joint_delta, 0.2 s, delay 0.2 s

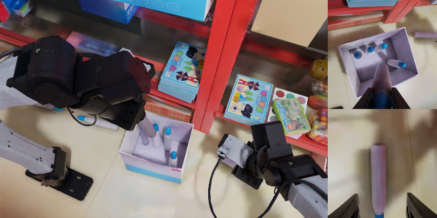R joints 35 70 45 -42 -3 -47, 220 -154 91, 30 27 -92, 95 -16 26, 48. L joints -62 75 96 -87 -14 -53, 153 110 297, 40 -24 -88, -16 -97 19, 19. Camera -78 -51 811, 45 19 -87, 39 -92 0

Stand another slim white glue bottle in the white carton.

R506506476510518515501 L497477433535474484481
